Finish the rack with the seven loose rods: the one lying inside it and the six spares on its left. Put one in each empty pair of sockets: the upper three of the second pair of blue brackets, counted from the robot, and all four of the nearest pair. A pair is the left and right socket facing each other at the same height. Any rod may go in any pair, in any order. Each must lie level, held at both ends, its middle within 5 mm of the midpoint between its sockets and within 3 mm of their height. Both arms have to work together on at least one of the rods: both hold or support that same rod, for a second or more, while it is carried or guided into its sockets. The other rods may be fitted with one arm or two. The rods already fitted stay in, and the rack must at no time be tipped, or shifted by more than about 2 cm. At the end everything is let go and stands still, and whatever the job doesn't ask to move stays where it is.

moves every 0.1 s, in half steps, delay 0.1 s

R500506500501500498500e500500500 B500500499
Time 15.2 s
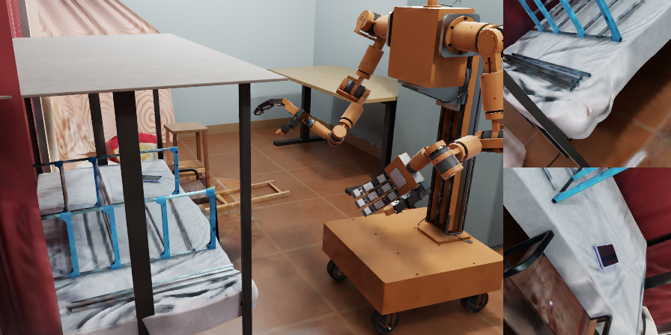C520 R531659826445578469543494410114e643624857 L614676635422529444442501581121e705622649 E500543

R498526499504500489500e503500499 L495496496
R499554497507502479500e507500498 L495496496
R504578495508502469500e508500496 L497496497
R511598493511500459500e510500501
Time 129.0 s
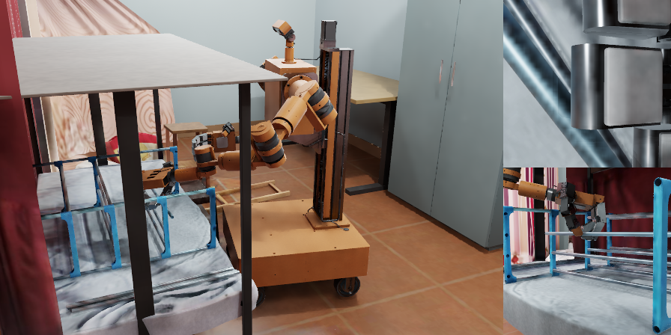C520 R457688863523488403556420523114e579656926 L408703699534593513423535447000e521631636 E500543

hold
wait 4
L503500494
L504500491
L503500493
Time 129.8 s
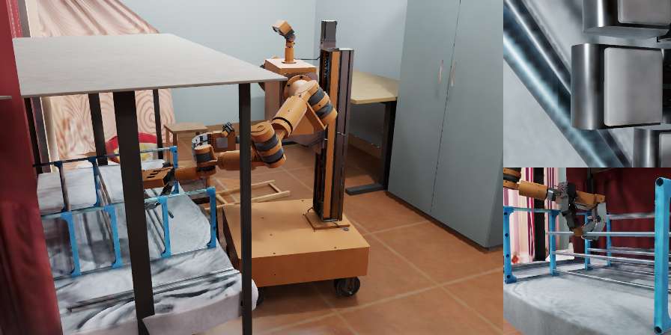C520 R457688863523488403556420523114e579656926 L408703700534593513423536447000e521632637 E500543

L504500491
L504500491
L503500493
L503500493
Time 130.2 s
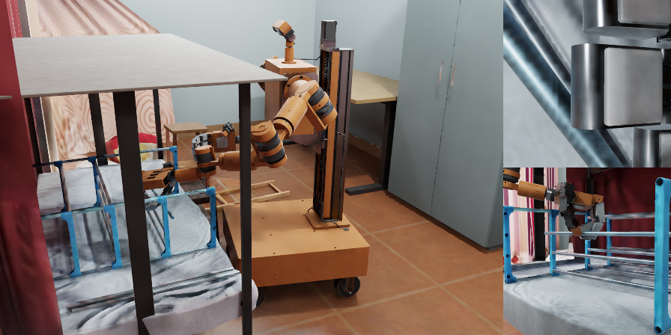C520 R457688863523488403556420523114e579656926 L409703698534593513423536447000e522631636 E500543

L503502494
L501502494
L501500494
L501500494
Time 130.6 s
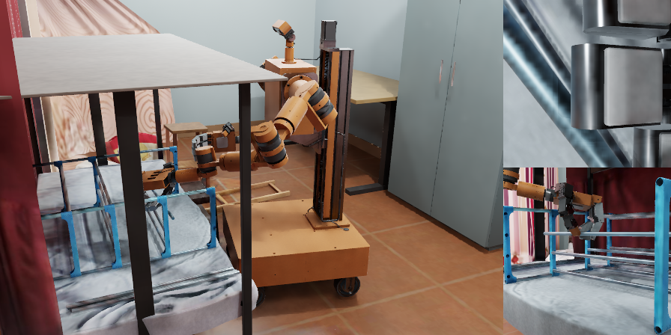C520 R457688863523488403556420523114e579656926 L409703697534593513423536447000e523631635 E500543

hold
L500500500
L499500504
L499500504
L497500504
L497500506
L499500506
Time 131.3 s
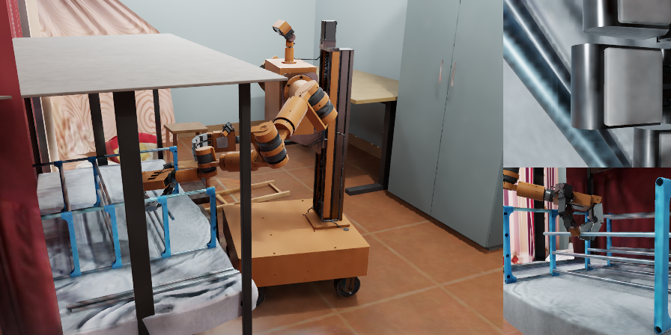C520 R457688863523488403556420523114e579656926 L409703697534593513423536447000e523631635 E500543

L499500504
L499500504
hold
hold
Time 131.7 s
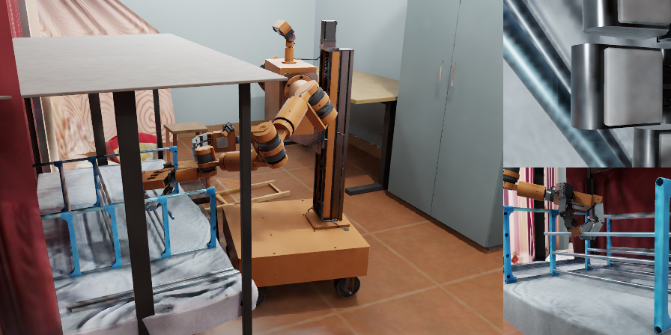C520 R457688863523488403556420523114e579656926 L409703697534593513423536447000e523631636 E500543

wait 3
L498502500
L496500501
L496500501
L496500501
L497500504
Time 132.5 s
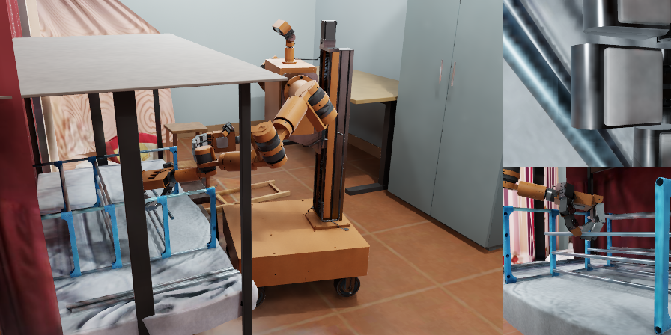C520 R457688863523488403556420523114e579656926 L409703698534593513423535447000e522631636 E500543

L499502504
L497502504
L497500504
L497500506
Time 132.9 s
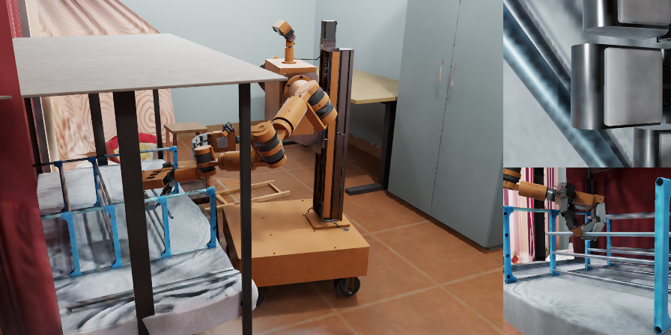C520 R457688863523488403556420523114e579656926 L408703699534593513423536447000e522632636 E500543

hold
hold
hold
hold
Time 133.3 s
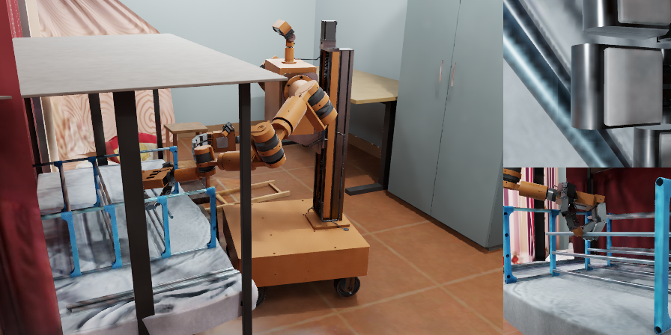C520 R457688863523488403556420523114e579656926 L408703699534593513423536447000e521632637 E500543

hold
L498500500
L498502498
L498502500
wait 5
L502500502
L501500504
L501500504
hold
hold
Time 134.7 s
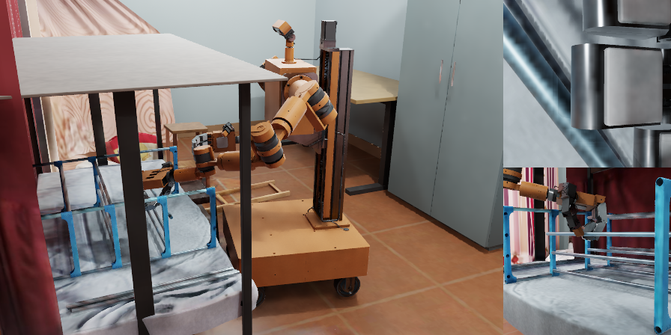C520 R457688863523488403556420523114e579656926 L407703699534593513423535447000e521632637 E500543

hold
hold
L502502502
L502502502
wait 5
L502500502
L502500502
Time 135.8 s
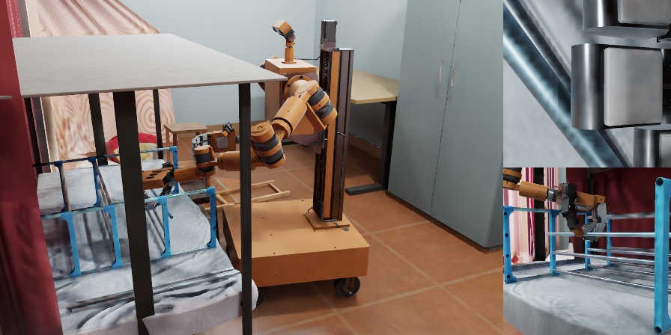C520 R457688863523488403556420523114e579656926 L408704700534593513423535447000e521632637 E500543

L501500504
L499500504
L497500504
L499500504
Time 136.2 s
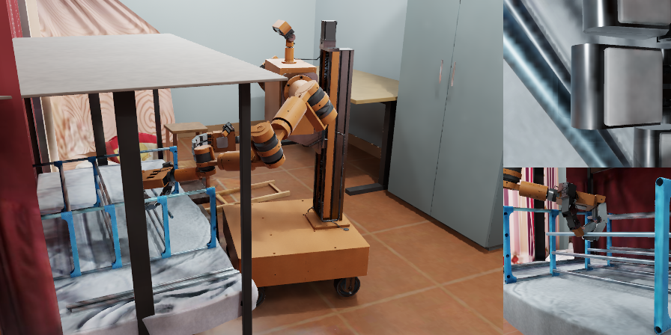C520 R457688863523488403556420523114e579656926 L408704700534593513423535447000e521632637 E500543

hold
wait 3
L497500504502502500500
L493500505
L493502505
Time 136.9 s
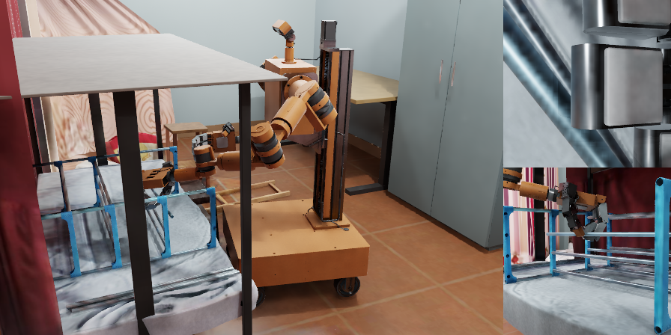C520 R457688863523488403556420523114e579656926 L407704701534593514423536447000e520632638 E500543

L493500505
L493500503500502500500
hold
L498500500
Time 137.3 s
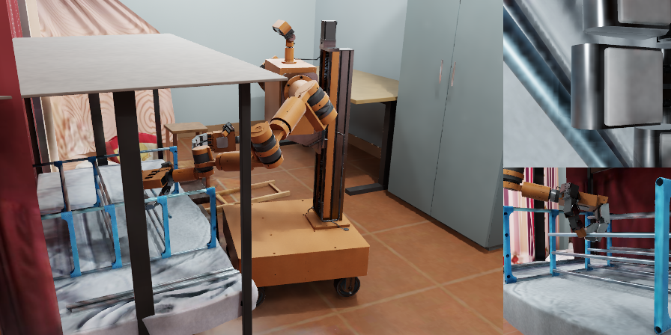C520 R457688863523488403556420523114e579656926 L406704702534593513423536448000e519633639 E500543

L496500499
L494500499500502500500
L494500499
L496500499
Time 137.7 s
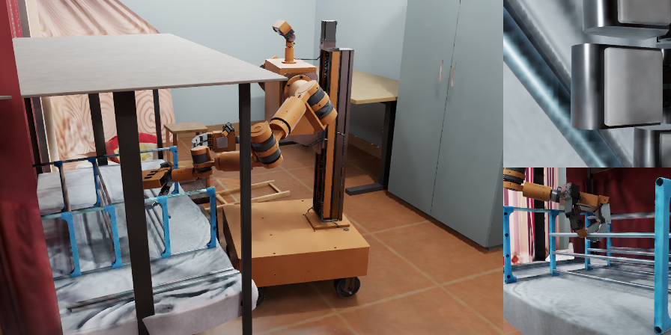C520 R457688863523488403556420523114e579656926 L405704702534593513422536449000e519633639 E500543

L496500499500502500500
L496500499
L494500499
L494500499500502500500
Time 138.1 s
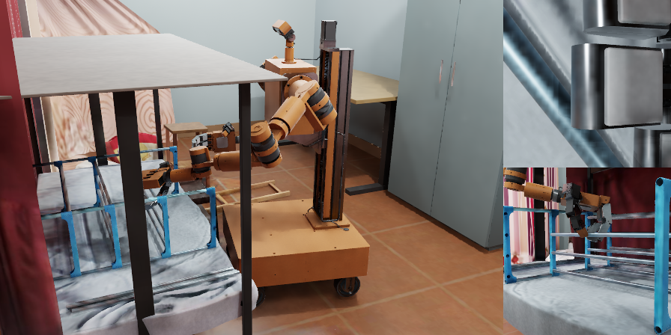C520 R457688863523488403556420523114e579656926 L404704702535593513422536449000e518633639 E500543

hold
L498500498
L497500495
hold
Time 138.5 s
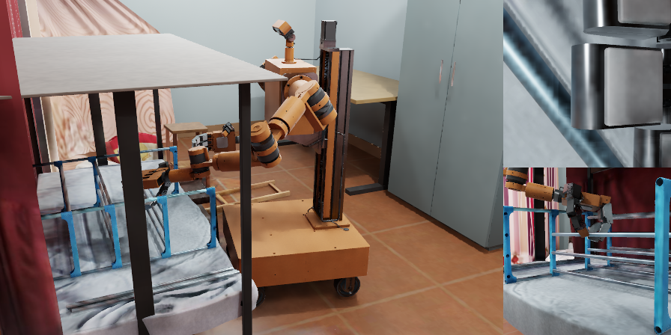C520 R457688863523488403556420523114e579656926 L404704701535593513421536450000e518632640 E500543

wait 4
L500500498
L499500496500502500500
hold
hold
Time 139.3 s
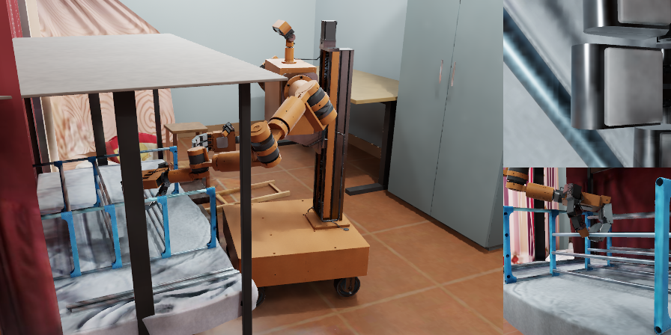C520 R457688863523488403556420523114e579656926 L403704701535593512421536451000e517632640 E500543

hold
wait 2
L500498498
hold
L501500496
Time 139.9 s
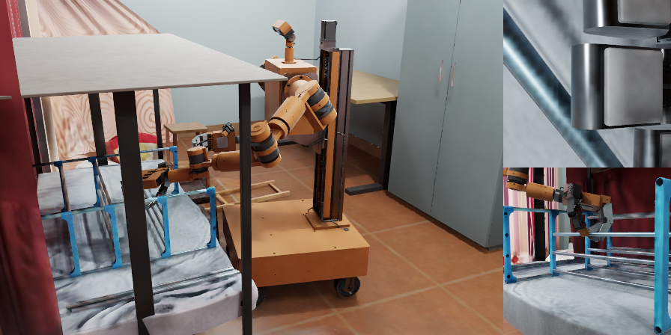C520 R457688863523488403556420523114e579656926 L403704701535593512421536451000e517632640 E500543

L501500496
L503500496
L503500494
L501498494
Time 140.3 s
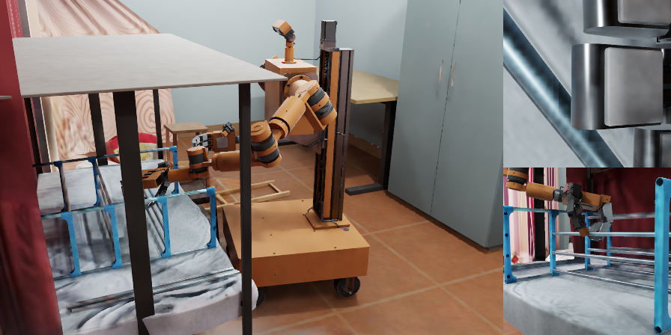C520 R457688863523488403556420523114e579656926 L403703700534593512421536451000e518632639 E500543

L501500496
hold
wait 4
L502500500
L502502500
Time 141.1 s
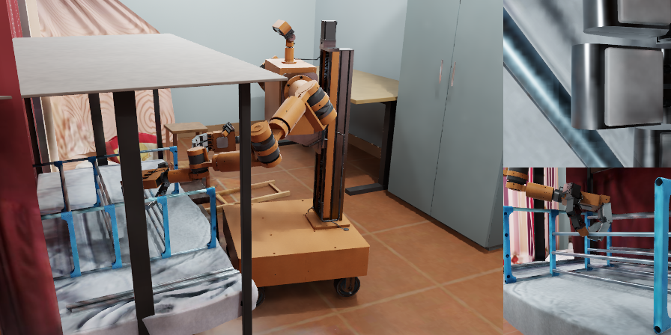C520 R457688863523488403556420523114e579656926 L403703700535593512420536451000e518632639 E500543

hold
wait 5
L502502502
L502504502
hold
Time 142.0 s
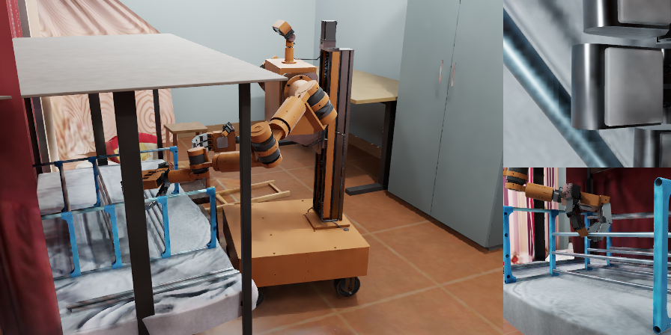C520 R457688863523488403556420523114e579656926 L404704700535593512420536451000e518633639 E500543

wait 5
L500500498
L503500496
L503500496
L501500496
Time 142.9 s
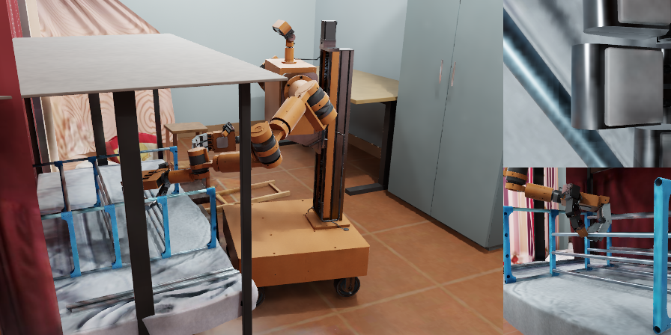C520 R457688863523488403556420523114e579656926 L404704699535593512421536451000e518633639 E500543

hold
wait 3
L502500498
hold
hold
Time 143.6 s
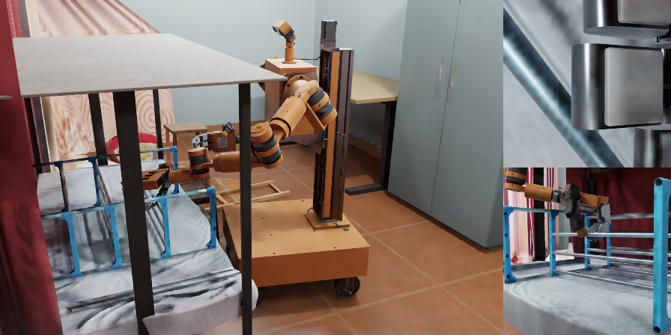C520 R457688863523488403556420523114e579656926 L404704699535593512421536451000e519633639 E500543

hold
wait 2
L500500500500500500514
L500500500500500500508
hold
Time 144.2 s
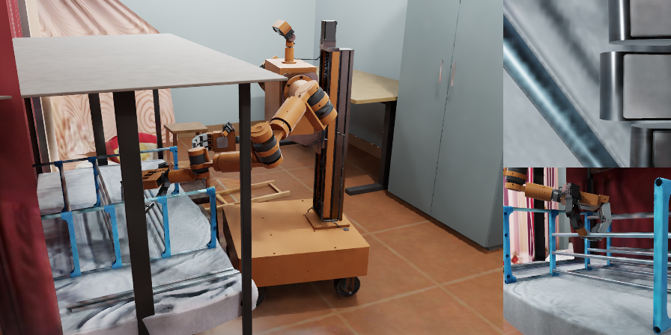C520 R457688863523488403556420523114e579656926 L404703699534593512421536451010e519633639 E500543

hold
hold
hold
hold
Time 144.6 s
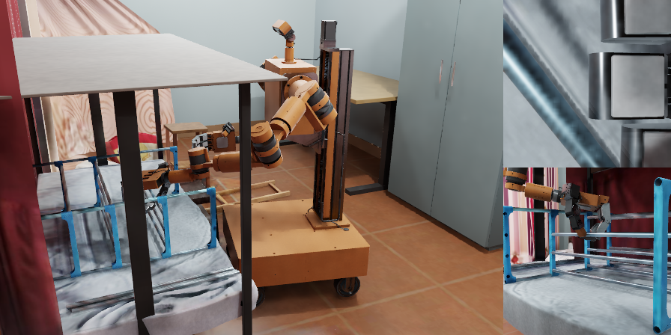C520 R457688863523488403556420523114e579656926 L404704699534593512421536451007e519633639 E500543

hold
hold
hold
L500500500500500500507
L500500500500500500507
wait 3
